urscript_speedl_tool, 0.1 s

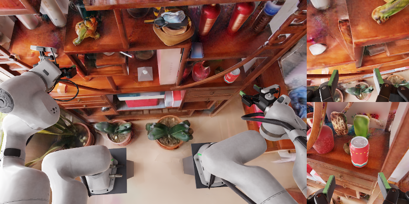R 507 983 408, -35 47 81, 92 0 40, 83. L -383 720 405, 8 71 70, 100 -1 -10, 70. Camera 1122, -1 95 32, 100 1 0

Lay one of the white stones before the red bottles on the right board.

speedl(in_tool([0.000, 0.000, 0.000, 0.00, 0.00, 0.00]), a=5) # right
rq_move(23) # right
speedl(in_tool([0.045, -0.232, 0.059, -0.10, 0.36, 0.09]), a=5) # left
rq_move(56) # left
